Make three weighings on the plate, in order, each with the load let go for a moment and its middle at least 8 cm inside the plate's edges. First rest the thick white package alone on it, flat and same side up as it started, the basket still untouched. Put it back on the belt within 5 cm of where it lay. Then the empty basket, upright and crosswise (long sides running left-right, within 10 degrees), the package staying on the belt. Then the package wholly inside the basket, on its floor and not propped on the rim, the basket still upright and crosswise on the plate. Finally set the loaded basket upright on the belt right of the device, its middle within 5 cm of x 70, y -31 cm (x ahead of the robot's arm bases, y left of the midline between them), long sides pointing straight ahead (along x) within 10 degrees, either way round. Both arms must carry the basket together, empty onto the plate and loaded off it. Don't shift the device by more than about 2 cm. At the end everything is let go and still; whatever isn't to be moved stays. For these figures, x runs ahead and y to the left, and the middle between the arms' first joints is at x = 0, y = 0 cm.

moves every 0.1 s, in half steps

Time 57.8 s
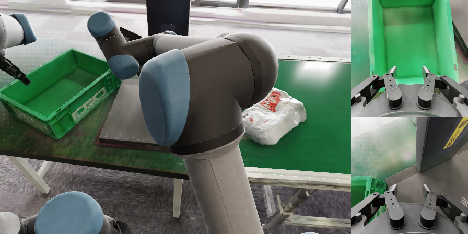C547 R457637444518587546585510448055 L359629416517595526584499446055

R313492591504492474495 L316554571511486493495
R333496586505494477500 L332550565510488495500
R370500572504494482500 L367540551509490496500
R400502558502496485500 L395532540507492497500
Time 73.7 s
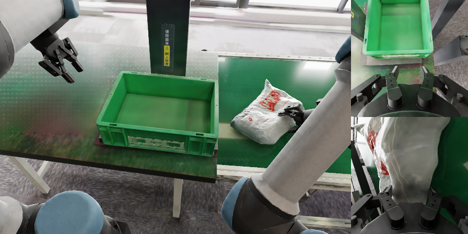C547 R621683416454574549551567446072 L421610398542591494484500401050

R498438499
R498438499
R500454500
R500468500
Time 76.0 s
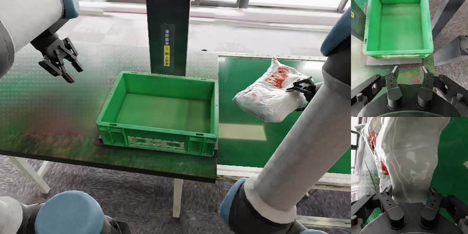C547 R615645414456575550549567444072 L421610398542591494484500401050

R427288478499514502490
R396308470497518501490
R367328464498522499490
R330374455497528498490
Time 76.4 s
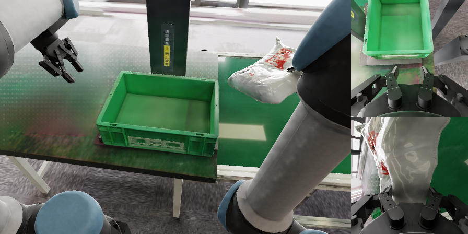C547 R604621411460575553545566440072 L421610398542591494484500401050

R302416447497534498490
R283452444497538498490
R271476439497540498490
R267490439497542501490
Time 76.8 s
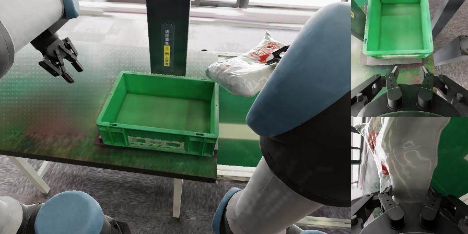C547 R579613405469577557537564433071 L421610398542591494484500401050

R267496439497542501490
R266500440497544501490
R268502441497544501490
R269504442497544501490
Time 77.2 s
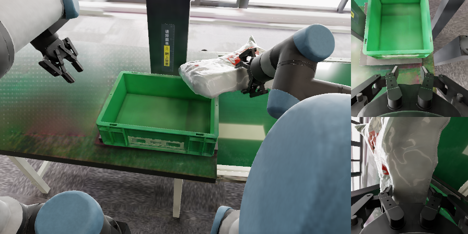C547 R551613399480578560525563426071 L421610398542591494484500401050

R271504444497544501490
R272504446497546501490
R272504446497546501490
R274504450497546501490
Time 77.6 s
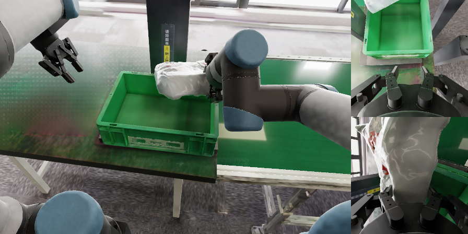C547 R524613392492579561510561422071 L421610398542591494484500401050

R273504452498546499490
R289504457498542499490
R301504460498540499490
R339504467500532500490
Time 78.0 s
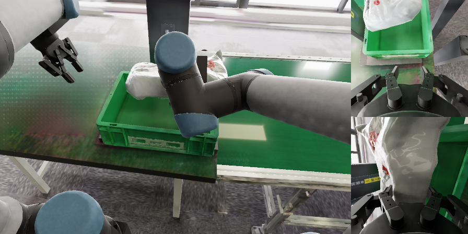C547 R498613388503580560496560420070 L421610398542591494484500401050

R372506474500526500490
R415506482500518500490
R448506489500510500490
R473504495500506500490
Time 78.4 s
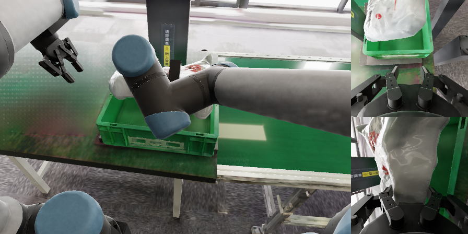C547 R486613385507580560490560421070 L421610398542591494484500401050

R488504497
R494504499
R497504501
R498504499
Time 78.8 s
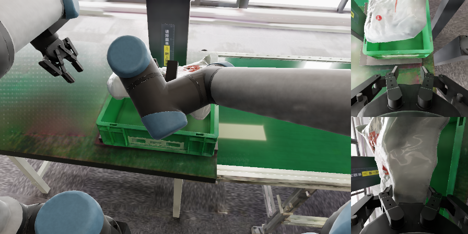C547 R485613385508580560489560421070 L421610398542591494484500401050

hold
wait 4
R502512504498502499490
R506522506
R507548511496504500490
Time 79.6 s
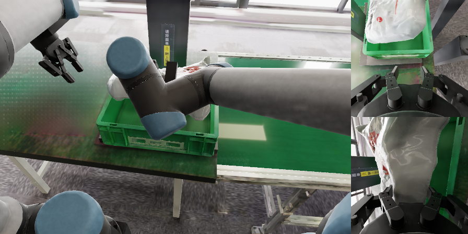C547 R485615385509580559489560421070 L421610398542591494484500401050

R508568514493506500490
R507584516490506501490
R505594518487506501490
R503588514481508504490
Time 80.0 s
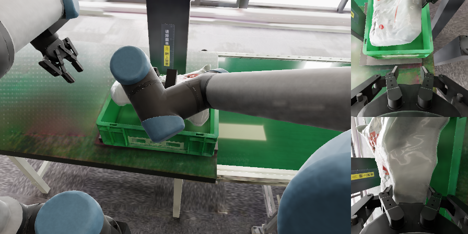C547 R485624387510582556487557419070 L421610398542591494484500401050

R501580510475508503490
R499570506472510504490
R498560503471510505490
R498552503473508505490
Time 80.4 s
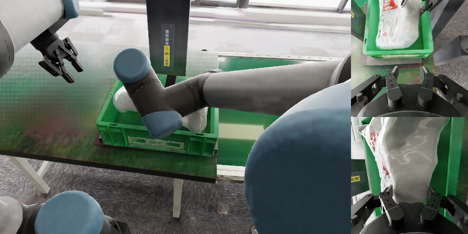C547 R485633387510588547483548414070 L421610398542591494484500401050

R499546506478508505490
R499540506482506503490
R500536507486506503490
R500526507489504503515
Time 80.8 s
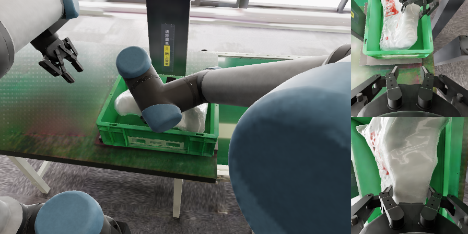C547 R484637388510591540481541411070 L421610398542591494484500401050

R501518506493504503515
R502510504496502502515
R502506504497502501515
R503504502498502499515
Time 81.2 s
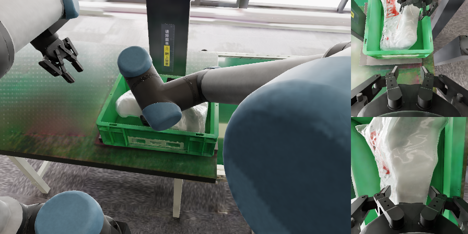C547 R484639388510592537479538410084 L421610398542591494484500401050

R503504502
R502502501
hold
hold
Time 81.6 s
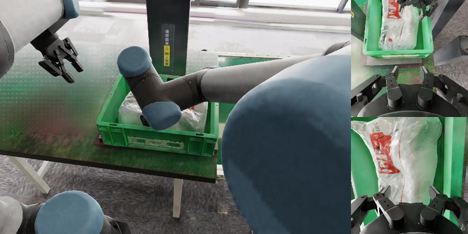C547 R485640388510593536479538410085 L421610398542591494484500401050

hold
hold
hold
R498484496 L508504495500500504500
R497470493 L514508490499500509500
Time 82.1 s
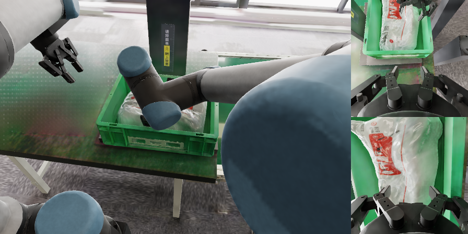C547 R485639388511593536479538410085 L421610398541591494484500401050

R501440494498498503500 L532518475502500520500
R506414494497496505500 L549526463504500531500
R523414519492494509494 L573538444508498543500
R542422543488492511494 L589546430509498553500
